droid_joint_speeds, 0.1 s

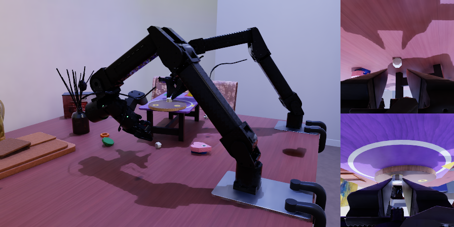R joints 29 126 114 -52 -40 -52, 394 41 145, -2 72 -69, -100 -2 1, 18. L joints 4 131 98 -80 38 124, 361 236 46, -24 -64 -73, 94 -34 -1, 32. Camera -182 944 362, 52 -81 -25, -84 -54 0

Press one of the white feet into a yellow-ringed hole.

[0.01, 0.00, 0.01, 0.00, 0.01, 0.01, 1.00, 0.00, 0.00, 0.00, 0.00, 0.00, 0.00, 0.62]
